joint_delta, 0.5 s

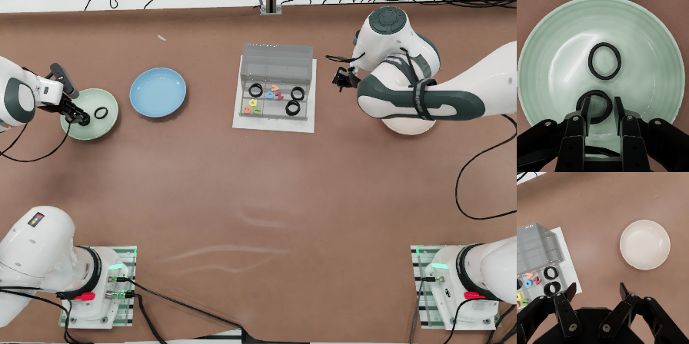R joints 19 8 13 -126 -15 138 68, 492 -245 169, 15 -8 -99, -43 -90 0, 88. L joints 63 23 -42 -137 10 159 68, 509 648 53, 14 -17 -97, -82 -57 -2, 28. Camera -44 20 1046, 32 3 -95, 0 -100 -3

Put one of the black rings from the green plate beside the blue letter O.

R500500500500500500500501 L509506499500500490514499
